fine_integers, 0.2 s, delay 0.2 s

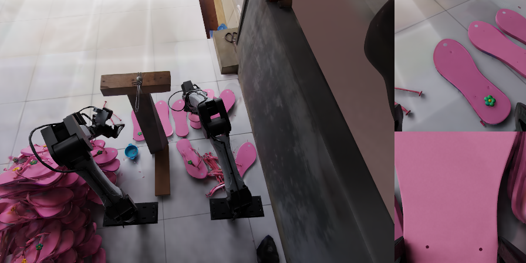R 532 -84 82, 31 -14 -94, -42 -91 -1, 70. L 435 330 175, 69 -44 -57, -53 -85 1, 95. Camera -112 -48 1089, 46 -3 -89, -6 -100 0
53152,-8388,8193,29602,-6507,5115,7028,43535,32986,17482,24746,-7011,12910,9510

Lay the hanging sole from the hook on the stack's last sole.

52857,-8736,4793,29267,-7103,5331,3980,43526,32985,17499,24749,-6994,12880,9584
